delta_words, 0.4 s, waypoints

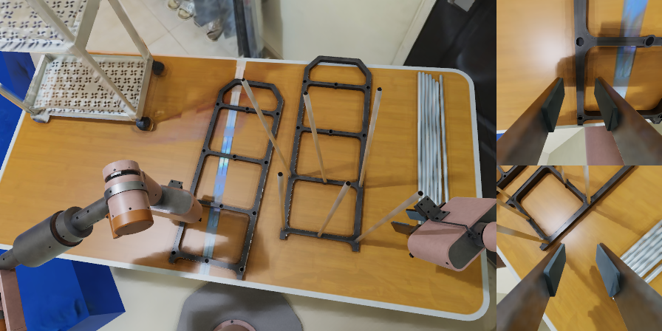R 237 711 132, -39 87 30, 78 14 60, 34. L -233 751 163, 0 100 0, 97 0 -23, 34. Camera 797, -10 93 34, 99 10 0

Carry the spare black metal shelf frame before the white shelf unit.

R tipaway 0 close 1 L right 2 down 31 away 4 tipaway 0 close 1
